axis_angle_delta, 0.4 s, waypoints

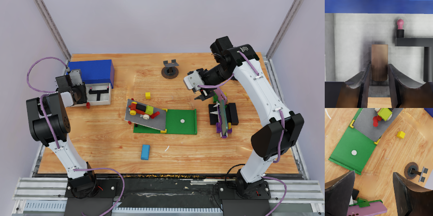R 302 -96 269, -5 71 -70, 80 45 40, 57. L 435 421 31, 71 5 -71, 7 -100 0, 23. Camera -196 -4 958, 52 2 -85, 1 -100 -2

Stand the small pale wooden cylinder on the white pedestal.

right position: 0.0 0.0 0.1; rotation: -0.10 -0.99 0.09 0.2; gripper: 5.7
left position: -1.0 0.0 3.0; rotation: -0.30 0.95 -0.09 1.3; gripper: 0.0
